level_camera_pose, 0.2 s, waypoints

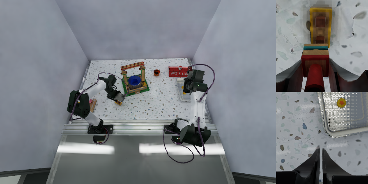R 314 728 447, 9 77 63, 99 -1 -14, 3. L -246 869 462, 25 96 -7, -48 6 -88, 31. Camera 932, -4 86 51, 100 5 0
R578682362509577563599499486003 L439717366525596493452506412031

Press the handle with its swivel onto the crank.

R578682362510577563599499486002 L439718364525596488450502413000
